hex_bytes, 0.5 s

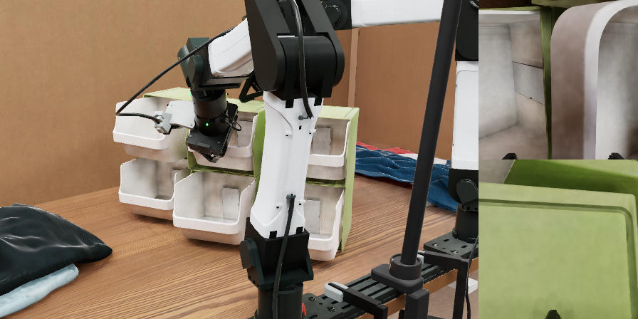R 14 222 1253, -69 68 24, 34 0 94, 0. L -42 304 1141, 5 73 69, 29 -67 69, 40. Camera 489, 0 27 96, 100 0 0

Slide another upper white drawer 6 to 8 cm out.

800800800800800800FFF80F7FD7FF80B80A801B4E
